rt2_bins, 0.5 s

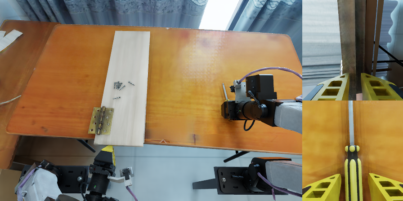R 246 -303 15, 42 2 -91, 2 -100 -1, 36. L 91 142 19, 98 -17 -13, -13 1 -99, 15. Camera -32 -1 620, 46 1 -89, 1 -100 0

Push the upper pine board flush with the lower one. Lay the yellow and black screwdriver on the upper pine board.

0 128 128 128 129 129 129 214 138 127 128 128 129 126 218
